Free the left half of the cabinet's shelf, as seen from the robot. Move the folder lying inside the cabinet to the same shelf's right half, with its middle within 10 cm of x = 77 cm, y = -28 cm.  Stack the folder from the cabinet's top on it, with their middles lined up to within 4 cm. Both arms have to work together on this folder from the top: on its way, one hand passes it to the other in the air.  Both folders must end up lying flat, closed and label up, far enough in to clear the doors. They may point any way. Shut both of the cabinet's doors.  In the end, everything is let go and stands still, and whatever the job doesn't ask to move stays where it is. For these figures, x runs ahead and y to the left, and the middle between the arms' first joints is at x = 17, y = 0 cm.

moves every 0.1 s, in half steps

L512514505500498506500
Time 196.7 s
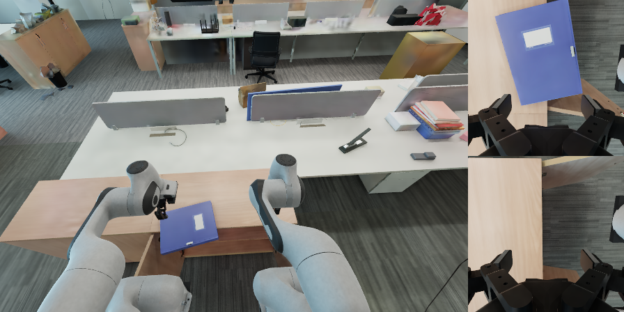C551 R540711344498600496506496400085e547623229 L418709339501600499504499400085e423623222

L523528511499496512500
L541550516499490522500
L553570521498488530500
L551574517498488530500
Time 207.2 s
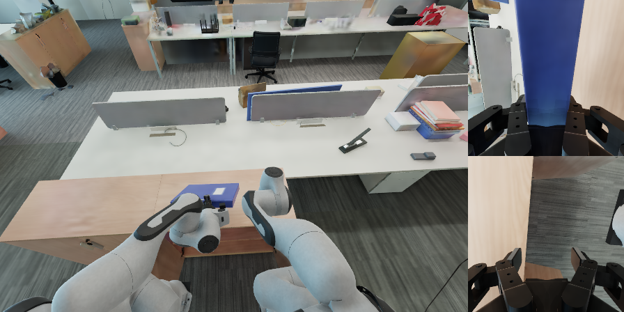C551 R531733337496599486518487403059e549619239 L463718354487564575508577436035e409620231

R451586473492484508493 L479458525487512489490
R459570478492486506500 L477464523490508491490
R459574474492486506491 L475466523490508491490
R457576474492484506491 L477468523490510491490
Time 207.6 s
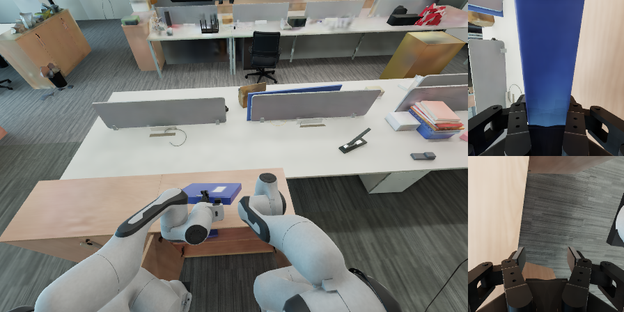C551 R526743334495598482525484405050e548617246 L462714356497569572507572431035e404622229

R452586469492484508493 L479470523489514489490
R459570474494486506500 L479476521492510492490
R459574474494486506490 L479478521492510492490
R457578472494484504490 L479482519493510490490
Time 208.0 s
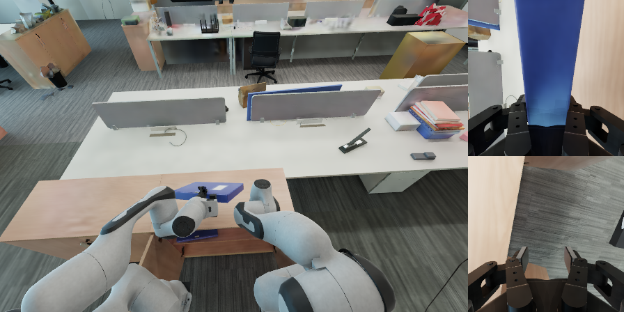C551 R522752331495598479531482407042e547616255 L461711358507572569505569427035e399623230

R452586467492484506490 L477482521491512487490
R461572472494486504500 L477486519492508492490
R461576472494486502489 L475488519494508492490
R459580472494484502489 L477490519495510490490
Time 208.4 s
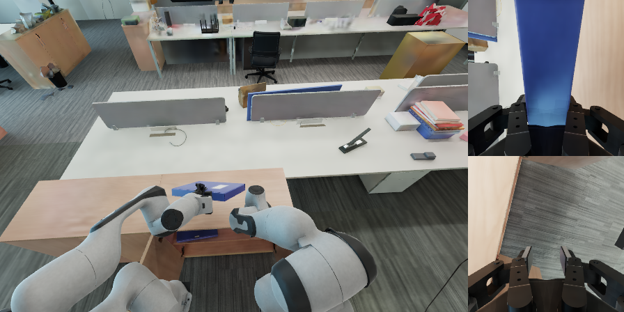C551 R517761327496597477537480409036e544615263 L460709359515574566503566425035e393624231

R454588468494484502491 L475490521493512488490e437520523
R461572472496486502500 L475492519494508492490e445518519
R462576468496486502490 L475494519494508492490
R462580468498484500490 L475492521494510492490
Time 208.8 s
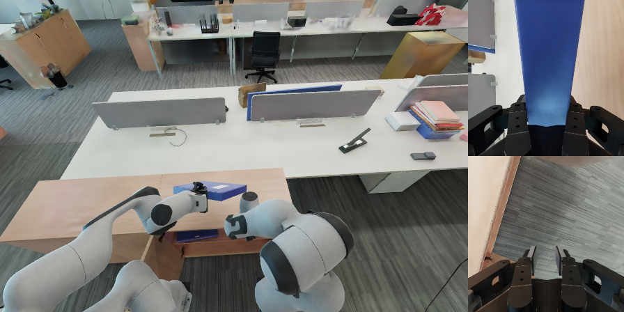C551 R512772323498597475544478413021e538617276 L459708360526574562500564423035e384627234

R456588466498484500491 L473494525495512490490
R465572472498486500500 L473494523496508492490
R461576472498486500489 L473494525496506492490
R459580476500484500489 L473496527496506492490
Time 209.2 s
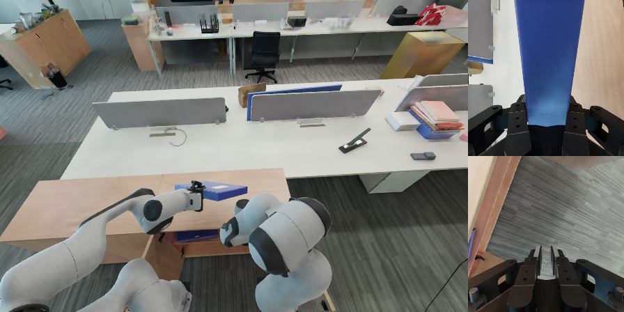C551 R507782319501597475549478416009e531620287 L458708361535573558498563422035e377631236

R451588473502482500492 L472498529497510490490
R459574478500486500500 L473496527496506492490e453528522
R459580476502486498496 L472496529498506492490
R457586478506486498500 L472494531498506492490
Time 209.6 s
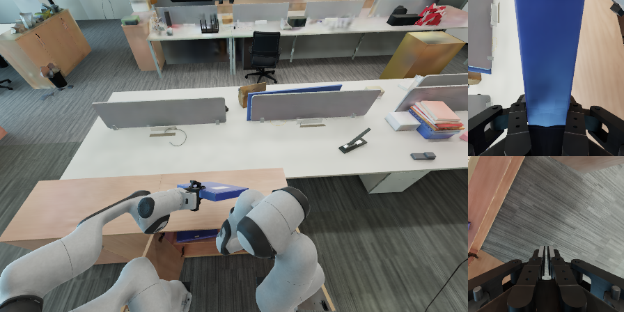C551 R502791316503597477556480420003e523626297 L458709361543572555496562422035e370635239

R453594476510484499495 L468496534498508492490
R461578476506488498500 L468496534498504494490
R461584476508488498500 L468496534498504494490
R459588480512486499500 L468498534498504494490e455542522
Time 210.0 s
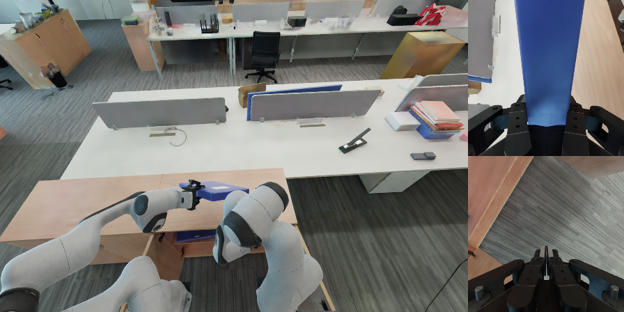C551 R497800313505598481562483423001e515633304 L457710362549569552495563422035e364639242

R455596482516484499499 L468502536496506494490e449548525
R465580482512488499499 L468500534
R467586488516486497499 L466502534498502496490
R468592498520484497499 L464502534498502496490
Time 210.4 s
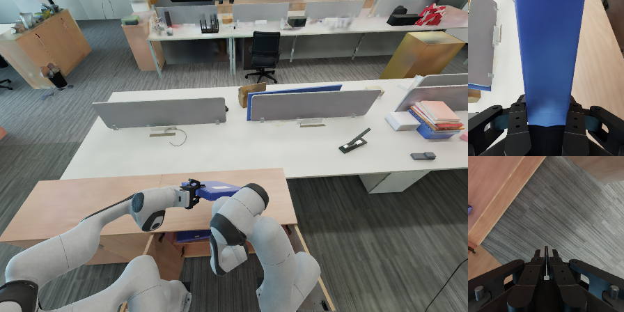C551 R491810310505599488568488428001e503644308 L457711363556567549494563422035e359645245

R464600504524482497499 L462506536498504496490
R472584503518486497499 L462504534
R473588511520486497499 L464504536496502498490
R471590522524486497499 L464504536496504498490e463552516
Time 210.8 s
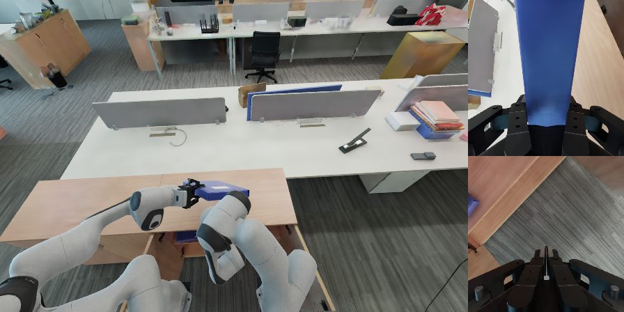C551 R486821310505600499576495435001e488657306 L457712365560564547493563423035e354651247

R466596534530482498499 L464508538496504496490e461558518
R477578527524486497499 L464504536
R474580533524484497499 L464504534498502496490
R472580543526484499499 L464506534498502498490
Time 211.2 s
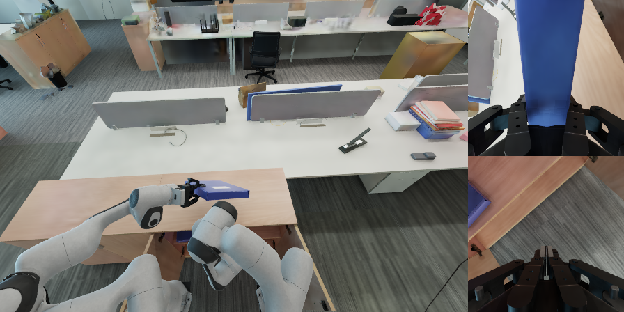C551 R481831313505599510581502441001e478670301 L457713366565562544492563423035e350657250

R467584558530482500499 L462508536498502498490
R475570549524484499499 L462508536
R475570553524482497499 L462508536498500500490
R473570561524480497499 L462508536498500500490
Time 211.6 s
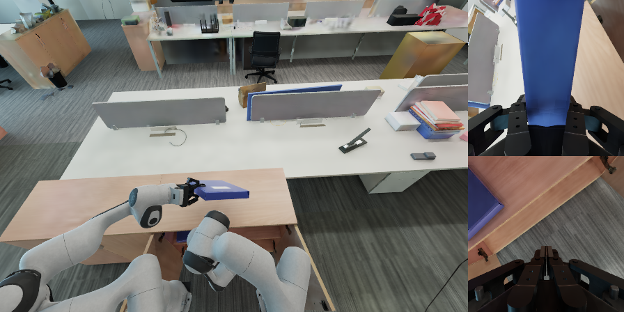C551 R476840319504598520585508447001e472681296 L457714367568560542491564423035e347662252

R466572574528478497499 L462510536498500498490
R473558561522484499499 L462508536e484540507
R471556565522482499499 L462508536498500498490e484542507
R470556571522482499499e479588449 L462508536
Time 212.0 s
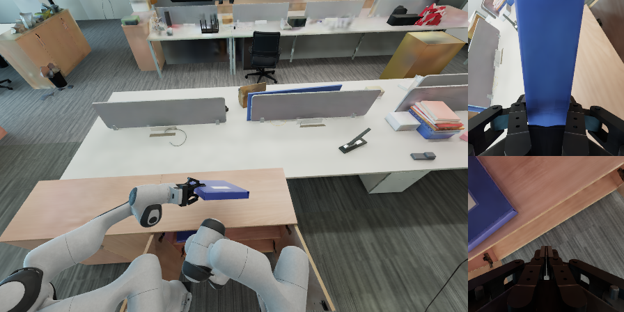C551 R472847327502596529588512455001e469691291 L457715368571558540491564424035e345666253

R466556582526480499499e481596445 L462508536498500500490
R471548565520484499499 L462508534
R467550562518484499499 L462508534498498500490
R465552564516484499499 L460508534
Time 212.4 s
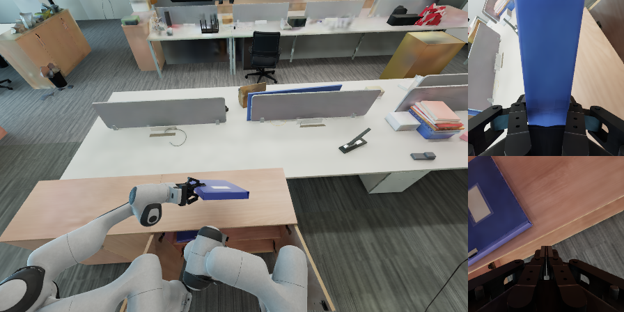C551 R467852337499592538592516463001e467700287 L457716368573556539490565424035e344670254

R460554578518484499499 L460510534498498500490
R471546563514486497499 L460508534e490530501
R470548567512486497499 L460508534
R470550569512484495499 L460506534498498502490
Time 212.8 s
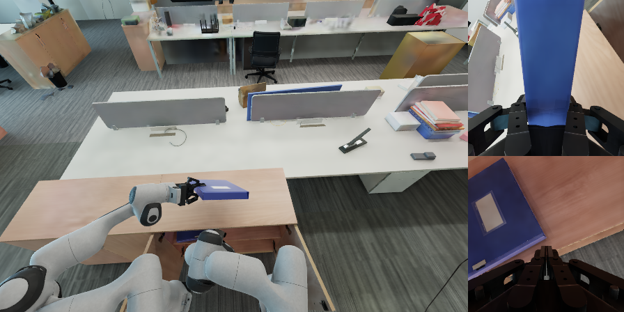C551 R463857347497590544593519469001e468709285 L457716369574555538490565425035e343673255

R468550574512484495499 L460508534
R473546565510484495499 L460508534
R475546555506486494499 L460508532498496504490
R478546545504486494499 L460508532498494504490
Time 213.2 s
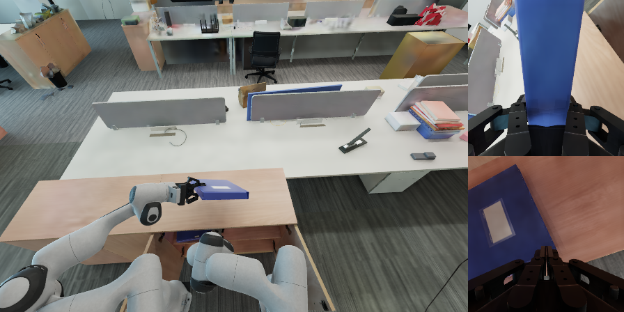C551 R459861356495588548595519475001e469716286 L457716369575554537490565425035e342675255

R482542541502488494499 L460508532498494504490
R484538537502488494499 L458508532498494504490
R488534533500490494499 L462506528498496504490
R492532530500492494499 L475504519
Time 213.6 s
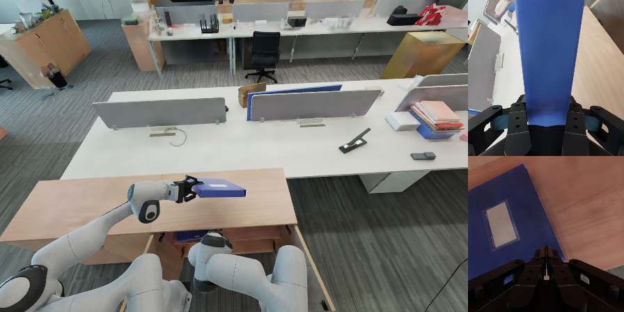C551 R456864360494587549596519479001e471721286 L452717373574556538490564424035e342676255

R495530526500492494499 L488502507
R495528526500492496499
R495526524500492496499 L504500496
R497526524500494496499 L504500496
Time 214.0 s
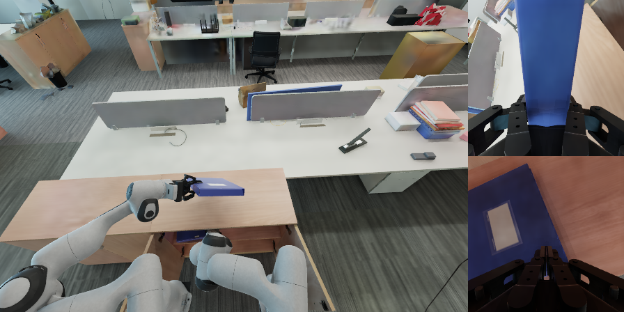C551 R455866363493587549596518481001e472723287 L451718374574556538490564424035e341677255

R499522520498494494499 L504500496
R501520514498496494499 L504500496e498508500
R501516510498496496499 L504500496e498508500
R504514506
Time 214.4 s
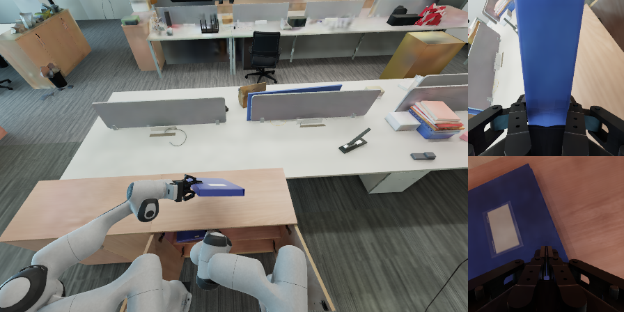C551 R454867364493587549597518481001e473725288 L452718373574556537490564424035e341677255

R506514506
R506514506
R506512506
R502508504
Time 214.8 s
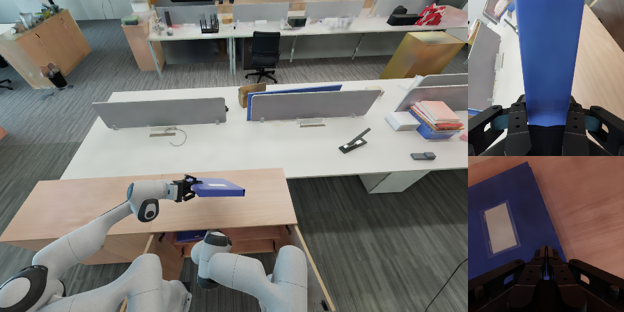C551 R455869365494587549597517482001e473725289 L452718373574556538490565424035e341678255

R500504502
hold
hold
hold
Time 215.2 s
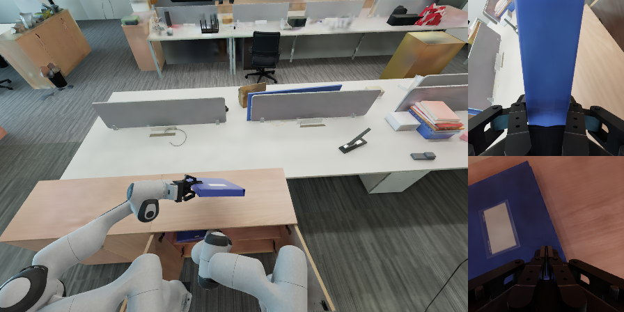C551 R455869365494587549597516483001e473726289 L452718373574556538490564424035e341678255

hold
hold
hold
R494510502500496496499
R486522503498492494499
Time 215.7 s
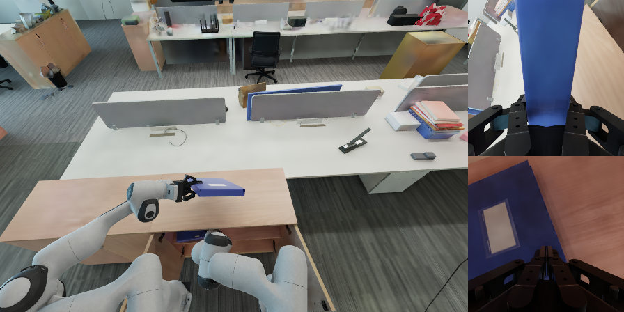C551 R454870365494587548597515483001e474726289 L452718373574556538490564424035e341678255

R485528515494490492499
R487532523492490492499
R499534524488494491499
R509536520486498493499
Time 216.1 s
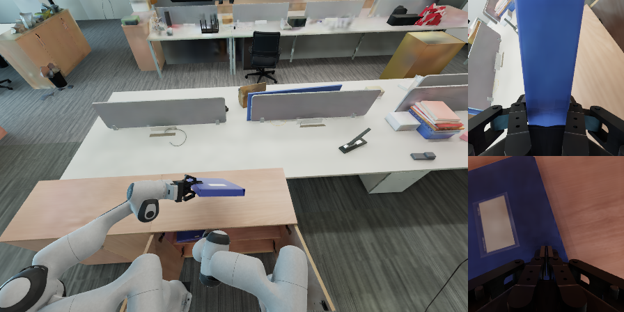C551 R454874367498590544599509487001e475728292 L452718373574556538490564424035e341678255

R519532511488500495499
R526528499490502497499
R539520490494504496499
R549516483496506496499
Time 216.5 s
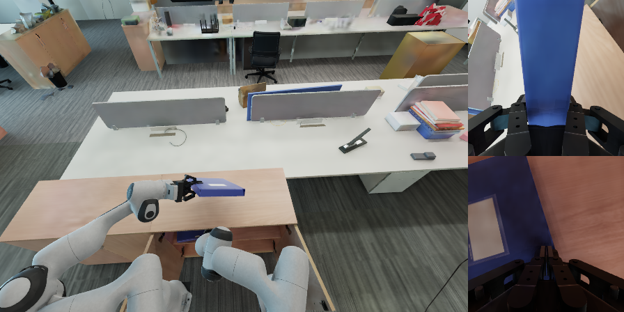C551 R457876370500591542599506487001e477729296 L452718373574556538490564424035e341678255

R573514478498508494499
R601514475498512492499
R624514472498516492499
R636514469498520492499
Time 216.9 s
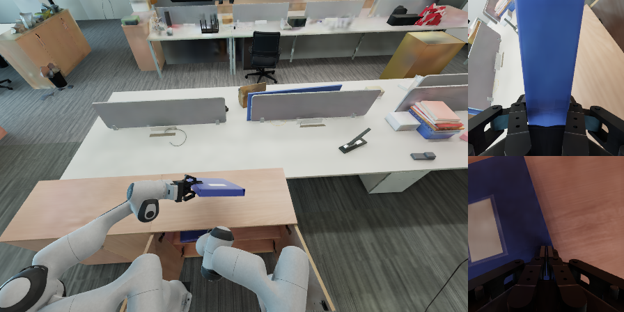C551 R465876369503591542599504485001e477728296 L452718373574556538490564424035e341678255

R614512468498520494499
R614512466496522494499
R614512464496524496499
R598512465494524498499
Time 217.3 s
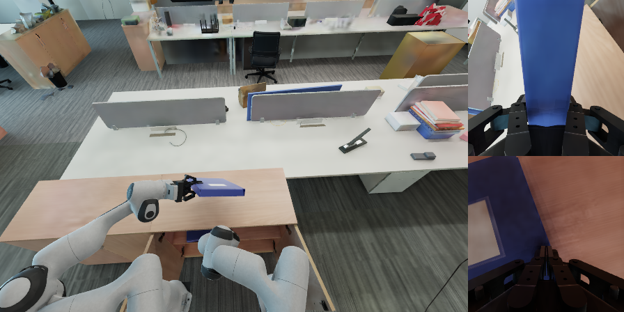C551 R478876369509590542598500479001e478728297 L452718373574556538490564424035e341678255

R604512463494526500499
R608512460494528502499
R592512459494524502499
R598512457494526502499
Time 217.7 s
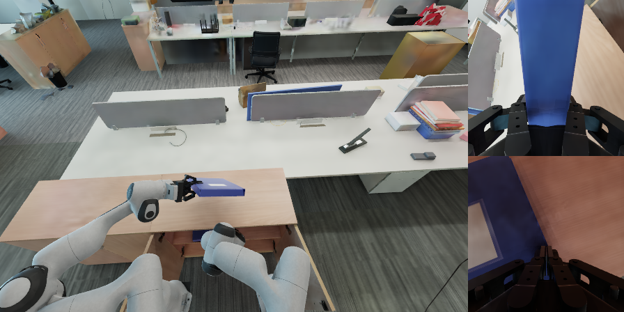C551 R490876368513590541596499471001e479727301 L452718373574556538490564424035e341678255

R602512457494526502499
R586512458494524502499
R594512457494526502499
R598512455494526502499
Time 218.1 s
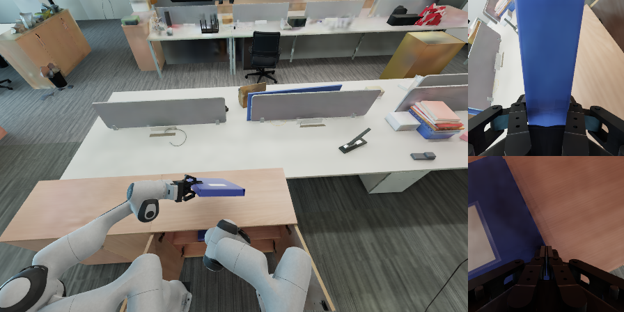C551 R502876367516591539593499464001e482727305 L452718373574556538490564424035e341678255

R585512454494524502499
R593512455494522502499
R597512455494524502499
R582512458494520502499
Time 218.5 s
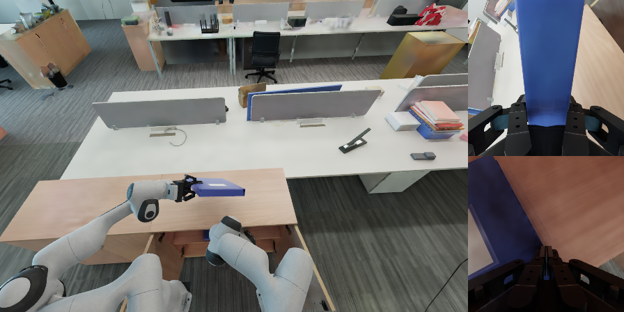C551 R514876366520591537590498456001e485727309 L452718373574556538490564424035e341678255

R588512457494520500499
R590512457496518500499
R572512460496514500499
R574512460498512500499
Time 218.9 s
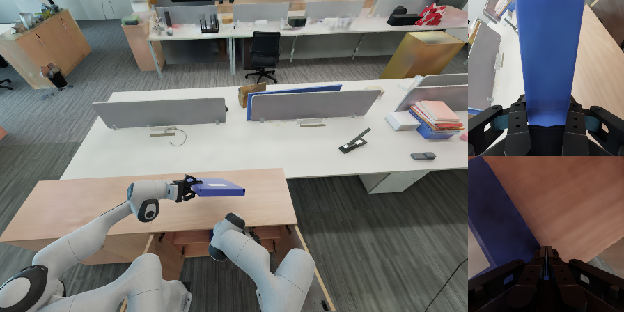C551 R525876364524591534587495451001e488727313 L452718373574556538490564424035e341678255

R574512462498510498499
R546496464502506498499
R516480467506502498499
R473470477510496501499
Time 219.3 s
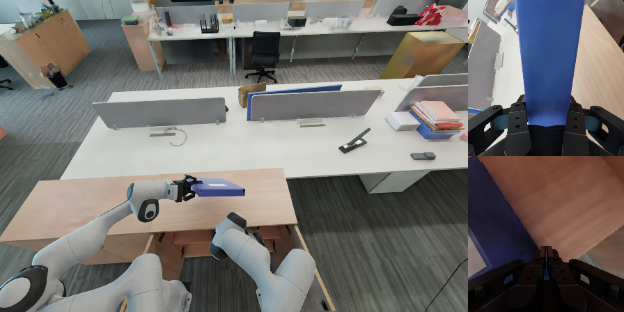C551 R532875361527590533586493449001e489728313 L452718373574556538490564424035e341678255

R437458489514494503499
R432458494514496505499e454476456
R420458490512498505499e452468455
R415460483508500506499
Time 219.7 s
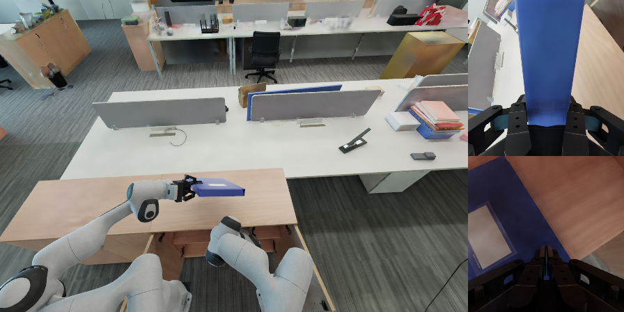C551 R522873361524589539588497453001e483726308 L452718373574556538490564424035e341678255

R421462480506498506499
R417464474
R416466468500496502499
R412468463
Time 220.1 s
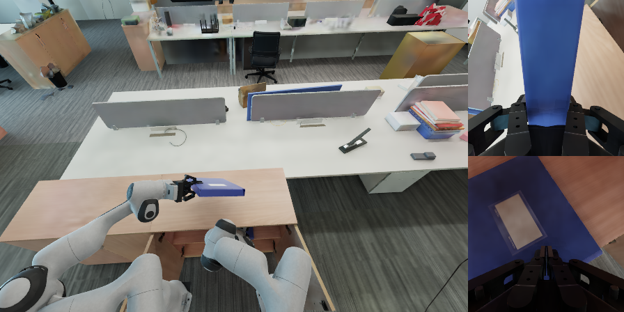C551 R509870360520589541590501455001e479723303 L452718373574556538490564424035e341678255

R408472463498496500499
R406474467498498502499
R404476469496498502499
R429482476
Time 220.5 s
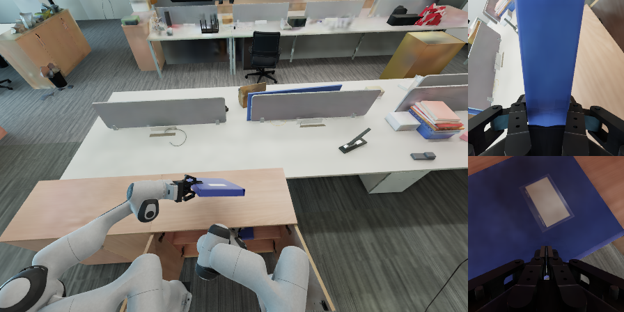C551 R495868356517590540591501459001e474719296 L452718373574556538490564424035e341678255

R429486478498500504499
R425490480498500504499
R415494477496498506499
R431494478
